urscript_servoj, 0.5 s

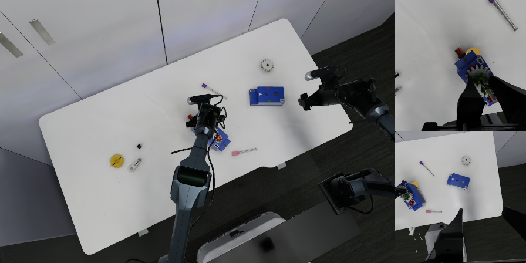R joints -8 80 -48 0 42 0, 301 -344 277, 31 -5 -95, -12 -99 2, 85. L joints -38 147 -115 7 54 -28, 418 -2 92, 13 -3 -99, -23 -97 0, 38. Camera 132 192 1229, 23 -13 -96, -43 -90 2
servoj([-0.1406, 1.4027, -0.8427, -0.0037, 0.7318, -0.0045]) # right
rq_move(39) # right
servoj([-0.6705, 2.5734, -2.0076, 0.1176, 0.9392, -0.4854]) # left
rq_move(158) # left

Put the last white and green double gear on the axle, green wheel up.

servoj([-0.1308, 1.5882, -0.8860, -0.0509, 0.4841, 0.0281]) # right
rq_move(37) # right
servoj([-0.6786, 2.4880, -1.9917, 0.1147, 1.0083, -0.4818]) # left
rq_move(157) # left
